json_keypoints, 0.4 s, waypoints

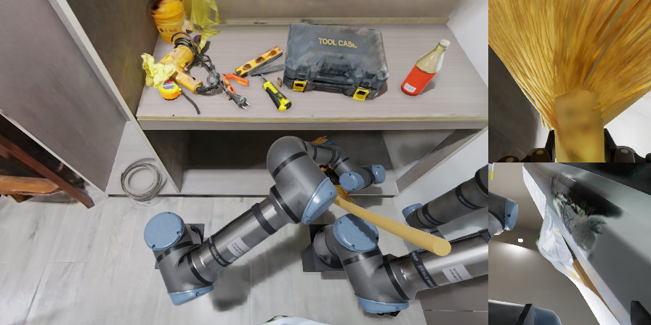R -170 -362 -294, -46 84 29, -87 -35 -34, 88. L 350 -284 -484, 29 61 -74, -83 -22 -51, 45. Camera -193 35 622, 50 1 -87, 1 -100 -1
{"right": {"points": [-115.6, -463.2, -328.8, -123.4, -343.3, -275.2, -217.1, -381.3, -312.1]}, "left": {"points": [315.0, -356.7, -395.5, 323.2, -291.0, -500.6, 377.0, -276.5, -467.3]}}

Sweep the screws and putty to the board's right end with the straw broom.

{"right": {"points": [-115.5, -462.9, -329.1, -123.6, -343.2, -275.3, -217.2, -381.3, -312.2]}, "left": {"points": [319.1, -391.7, -394.4, 344.9, -322.0, -489.4, 365.8, -316.7, -476.5]}}
